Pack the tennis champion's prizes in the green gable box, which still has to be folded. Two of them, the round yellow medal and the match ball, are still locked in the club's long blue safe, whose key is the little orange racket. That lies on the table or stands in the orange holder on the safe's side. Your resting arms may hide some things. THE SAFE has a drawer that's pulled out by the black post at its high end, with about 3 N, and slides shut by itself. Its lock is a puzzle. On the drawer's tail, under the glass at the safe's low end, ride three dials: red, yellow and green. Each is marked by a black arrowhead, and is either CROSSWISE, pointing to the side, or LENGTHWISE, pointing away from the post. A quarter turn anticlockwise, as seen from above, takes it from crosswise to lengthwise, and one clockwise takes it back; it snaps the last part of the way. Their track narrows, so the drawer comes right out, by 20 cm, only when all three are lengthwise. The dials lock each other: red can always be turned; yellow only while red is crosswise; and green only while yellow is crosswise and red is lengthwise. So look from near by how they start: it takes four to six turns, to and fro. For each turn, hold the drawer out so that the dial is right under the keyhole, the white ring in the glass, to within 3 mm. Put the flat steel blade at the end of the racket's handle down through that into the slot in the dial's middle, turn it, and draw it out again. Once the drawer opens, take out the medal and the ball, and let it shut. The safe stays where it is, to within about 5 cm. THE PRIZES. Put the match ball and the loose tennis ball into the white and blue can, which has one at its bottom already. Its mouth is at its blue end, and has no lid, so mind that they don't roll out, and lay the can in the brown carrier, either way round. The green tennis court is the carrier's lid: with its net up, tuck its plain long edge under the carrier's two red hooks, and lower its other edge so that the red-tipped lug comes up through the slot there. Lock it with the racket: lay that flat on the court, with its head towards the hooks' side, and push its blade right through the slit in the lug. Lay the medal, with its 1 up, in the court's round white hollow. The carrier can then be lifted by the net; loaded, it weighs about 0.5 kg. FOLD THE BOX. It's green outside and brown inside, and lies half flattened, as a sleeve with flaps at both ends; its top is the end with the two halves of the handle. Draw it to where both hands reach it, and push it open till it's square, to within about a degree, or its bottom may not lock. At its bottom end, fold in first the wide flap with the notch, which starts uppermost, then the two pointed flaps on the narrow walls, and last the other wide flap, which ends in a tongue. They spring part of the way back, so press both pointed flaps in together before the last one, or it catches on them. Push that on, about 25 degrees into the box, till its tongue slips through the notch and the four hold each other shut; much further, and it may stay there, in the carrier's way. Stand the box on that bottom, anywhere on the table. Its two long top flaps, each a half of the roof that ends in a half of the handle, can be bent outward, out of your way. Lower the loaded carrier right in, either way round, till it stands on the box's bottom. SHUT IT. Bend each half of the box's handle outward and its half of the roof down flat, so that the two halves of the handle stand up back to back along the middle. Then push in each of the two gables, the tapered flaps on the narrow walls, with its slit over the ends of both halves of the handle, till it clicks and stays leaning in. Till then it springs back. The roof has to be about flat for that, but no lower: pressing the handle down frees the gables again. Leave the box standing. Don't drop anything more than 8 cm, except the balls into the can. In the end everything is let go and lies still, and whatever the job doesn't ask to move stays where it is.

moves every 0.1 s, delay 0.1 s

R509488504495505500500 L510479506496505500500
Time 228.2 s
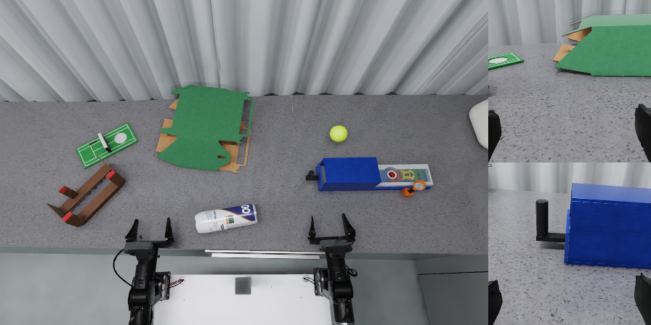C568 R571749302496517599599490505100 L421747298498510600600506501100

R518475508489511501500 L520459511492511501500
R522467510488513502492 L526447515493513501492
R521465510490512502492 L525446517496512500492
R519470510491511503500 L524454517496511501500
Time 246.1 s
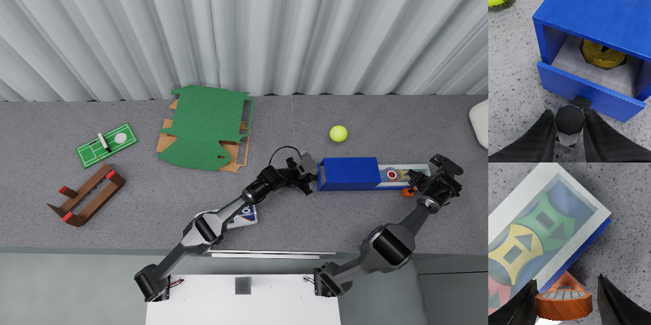C568 R655746329525592528573501431039 L558750342567567532543501410020

R496481501500499500466 L457500499
R496482501500499500466 L471500498
R495476499503500497466 L486499498
R494472498506500495490 L496498498
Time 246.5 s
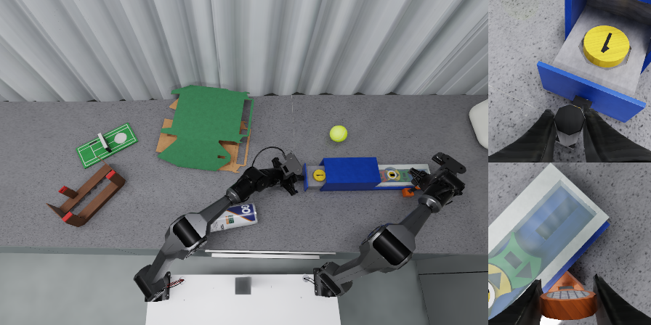C568 R655743330526592529573501431036 L546750342567567532543501410020

R489468502509496492490 L499499498
R486468507510491491490 L499499498
R481477514508485494490 L500498498
R478485520505481497490 L500498498
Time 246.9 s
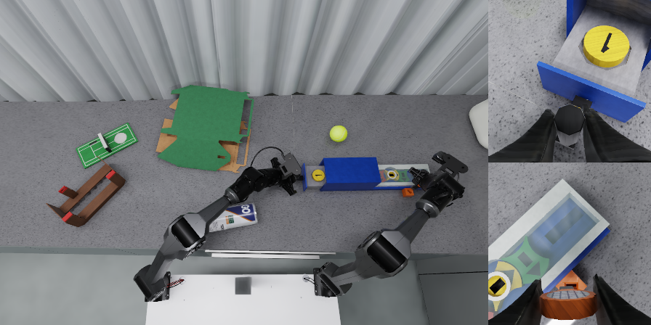C568 R652735330530588537577501436036 L546750342567567532543501410020

R475490523503479499490 L500498498
R474491524503479499490 L500499498
R480492518502485500490 L500499498
R482492516502486500490
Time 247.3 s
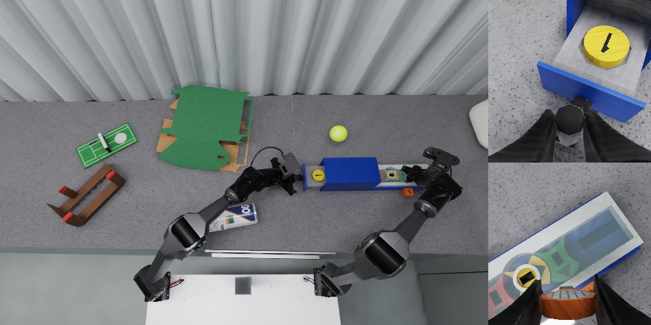C568 R646733335523587545588501453036 L546750342567567532543501410020

R483493515501486501490 L500500499
R483494515501486501490 L500501499500501501490
R485495513501489501490
R487495511501491501490 L500501499
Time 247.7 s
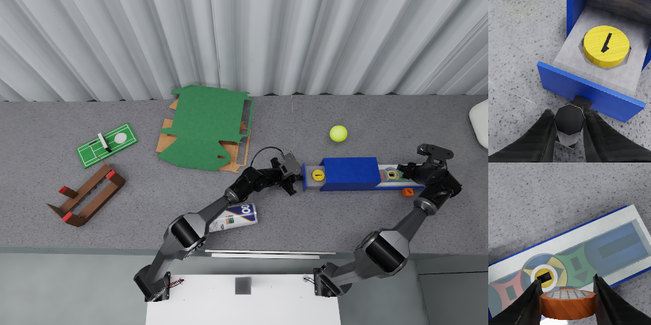C568 R643732339517586547594500466036 L546750342567567532543501410020

R487495511501491501490 L500502499
R487495511501491501490 L500502499
R486495511502491501490 L499502499
R486495511502491502490 L499503499
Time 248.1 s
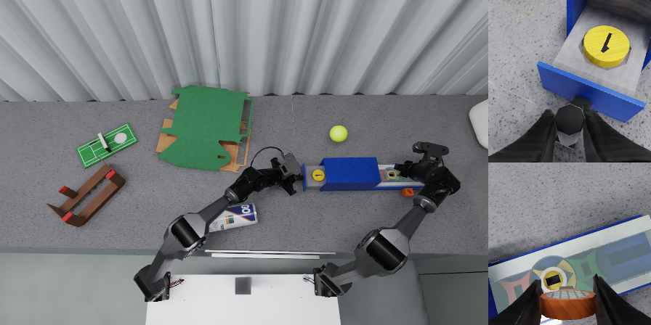C568 R640732341514587548597499474036 L546750342567567532543501410020

R487494511502492502490 L499503500
R489495508501495502490 L499503500
R490495506501497502490 L500503499
R491495505502498502490 L500503499
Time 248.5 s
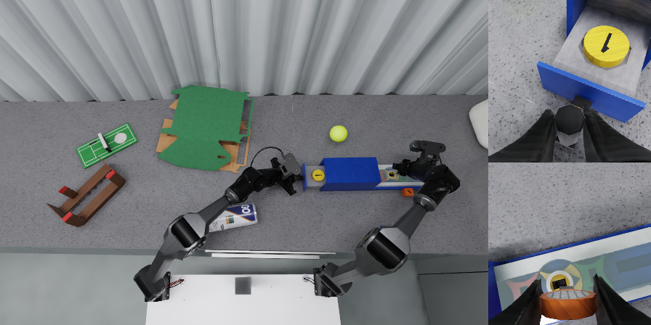C568 R639732342511587549598499480036 L546750342567567532543501410020

R493495504502498502490 L500503499
R493495504502498502490 L499503500
R493495504502499502490 L499503499
R493495504502499503490 L499503499
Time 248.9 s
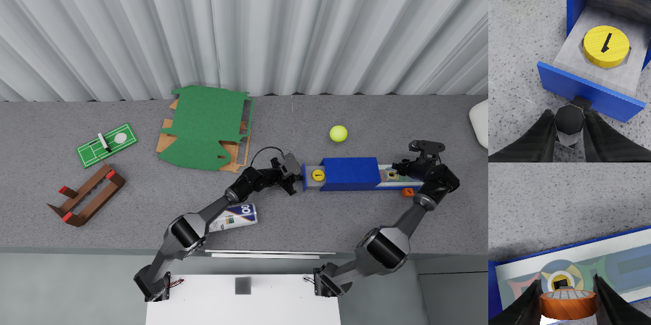C568 R639732343511587549598498481036 L546750342567567532543501410020

R493495504502499503490 L500503499
R493495504502499503490 L499503499
R493495504502499503490 L499503499
R493495504502499503490 L499503499
R494495503 L499503499
R496497502 L499503499
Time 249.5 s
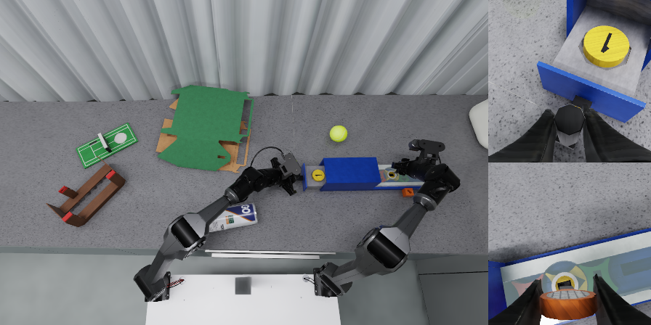C568 R638732343509586550598500482036 L546750342567567532543501410020

R498499501 L499503499
L500503499
L500503500
L500503499
L500503499
L500503499
R500507501499500499490 L500502499
R500514502 L500502500
R500514502498499499490 L500502500
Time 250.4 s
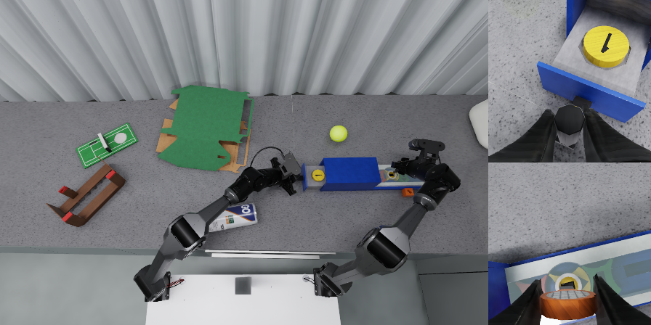C568 R637732343508586550598501482036 L546750342567567532543500410020

R502515501 L500502499
R502514500 L500502499
R503514500 L500502500
R503511500 L500502500
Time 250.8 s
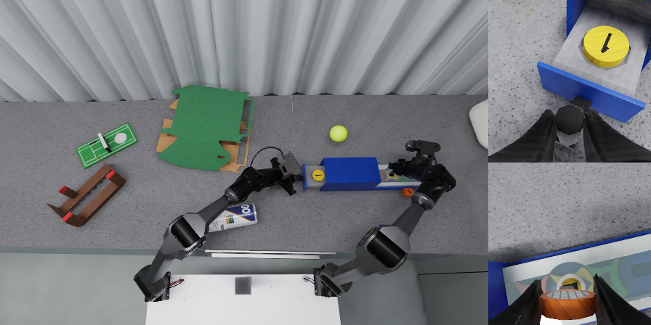C568 R636736344507587549599501483036 L546750342567567532543500410020

R502509500 L500503500
R501510500 L500503499
R501511500 L500502499
R501510501 L500502500
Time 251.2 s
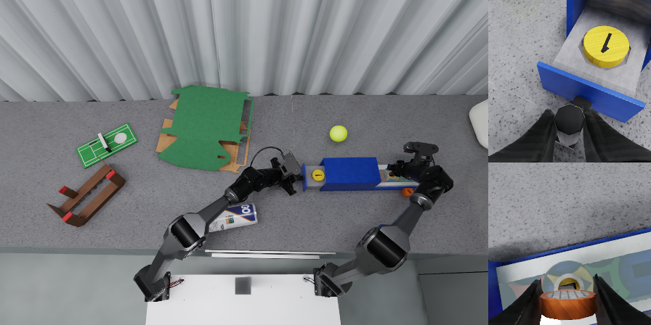C568 R637738344508587549599501483036 L546750342567567532543500410020

R500508501 L500503499
R500506500 L500502499
R500504500 L500502500
R500503500 L500503499
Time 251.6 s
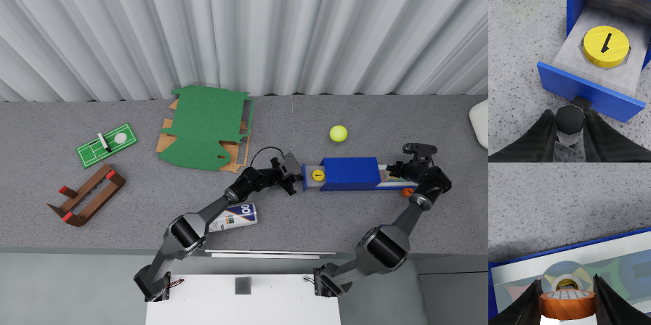C568 R637740344508587549599500483036 L546750342567567532543500410020

R499503500 L500502499
R499503500 L500502500
R499503500 L500502500
R499503500 L500502499
R499503501 L500503499
R500502500 L500503499
L500502500
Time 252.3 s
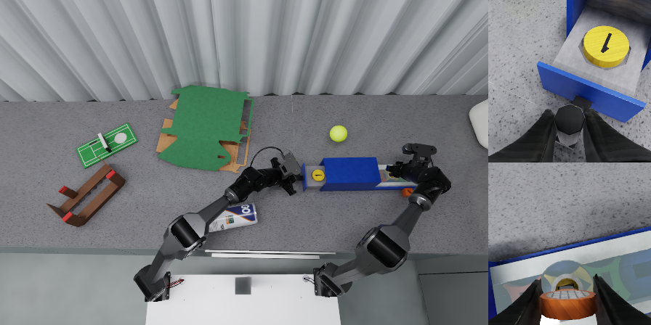C568 R637741344508587548599500483036 L546750342567567532543500410020

L500502500
L500502499
R501501501500508499490 L499502499
R503500501501515499490 L499502499
R505498499501521499490 L499503499
R506497499501522498490 L500502499
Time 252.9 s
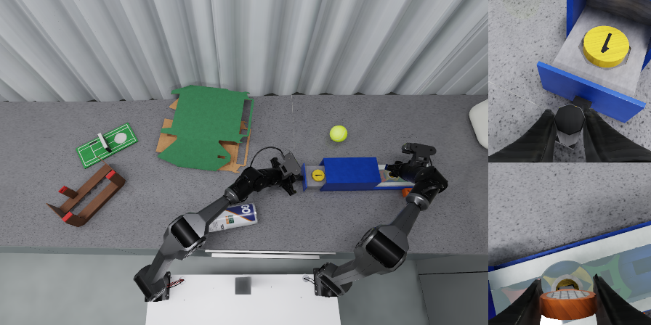C568 R637741344513587547597500474036 L546750342567567532543500410020

R507497499501523497490 L500502499
R507497499501523497490 L500503499
R508496499501523497490 L500502499
R509496498501523496490 L500503499
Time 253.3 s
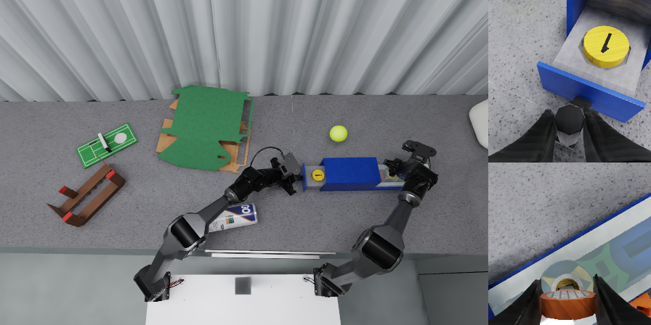C568 R638741344524587542587499452036 L546750342567567532543500410020

R509496498501524496490 L500502499
R510496497500524495490 L500502499
R511495496500523495490 L500503499
R511494495500523495490 L500502499
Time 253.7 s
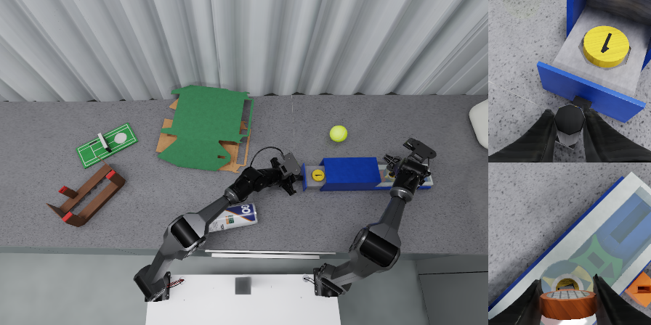C568 R638741344535587535572499431036 L546750342567567532543500410020

R512494494499524495490 L500502499
R512494493498524495490 L500502499
R513493492498525494490 L500503499
R513492491498525494490 L500502499
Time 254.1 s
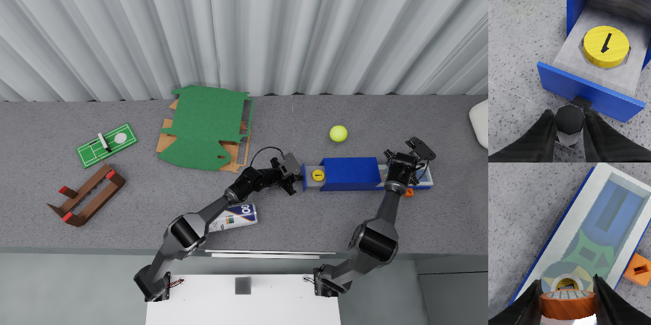C568 R638741343542587525552499415036 L546750342567567532543500410020

R513492489499524493490 L500502499
R513491488501523492490 L500502499
R512479487503516490490 L500502499
R511467487504509489490 L500502499
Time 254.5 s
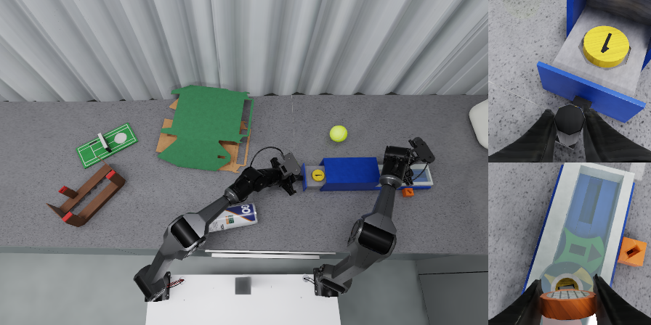C568 R638741343548586516530501404036 L546750342567567532543500410020

R511468488503504489490 L500502499
R509469490503502491490 L508502499
R507473492503502492490 L515502499
R507477493503502493490 L519501499
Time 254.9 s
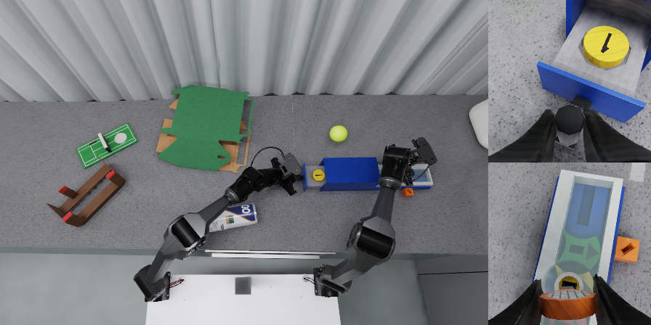C568 R637736342550584519526506404036 L547750342567567532543500410020

R507480494502502493490 L514501499
R508484495501501494490 L511501499
R508488495500501494490 L510501499
R508489496499501495490 L510501499
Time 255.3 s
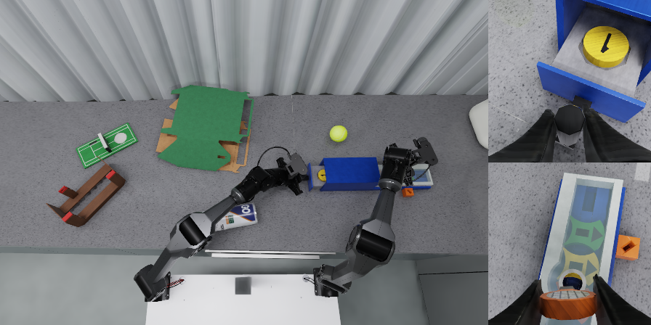C568 R636733342550584521525509404036 L552750342567567532543500410020

R509489496499501494490 L510501499
R509489496499501494490 L509501499
R509490496500501495490 L509501499
R509490495500501495490 L507501499
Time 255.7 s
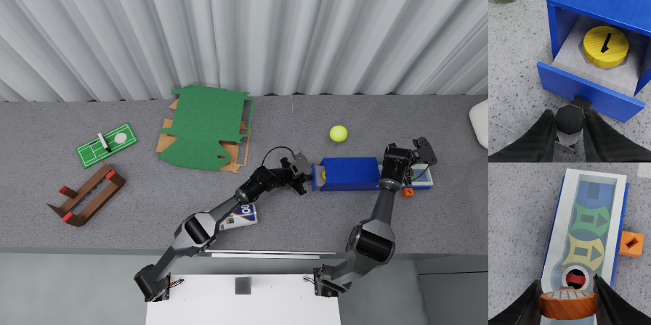C568 R635734343549585522525511404036 L555750342567567532543500410020

R510489495499501494490 L504501499
R512488494499502493490 L502501499
R512488494499502493490 L501501499
R512488494498502493490 L500501500
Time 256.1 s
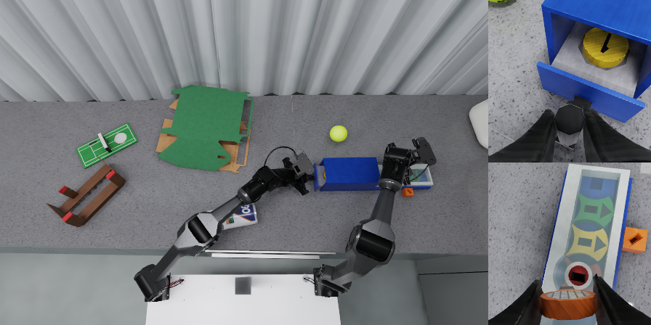C568 R634734343547585523525512404036 L556750342567567532543500410020

R512488493498501493490
R512488493498501493490
R512489493498501493490
R512489493498502493490
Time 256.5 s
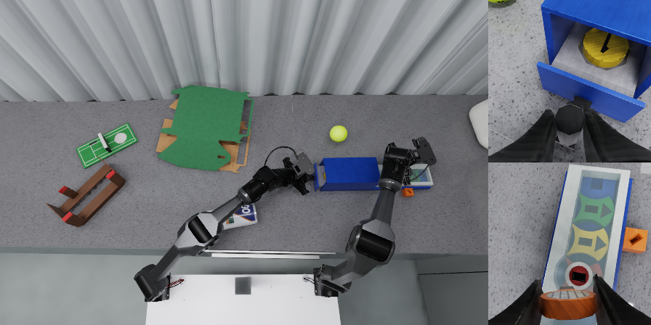C568 R634734343547585523525512404036 L557750342567567532543500410020

R512489493498502493490
R512489493498502493490
R512489493498501493490 L499502499
R512489493498501493490
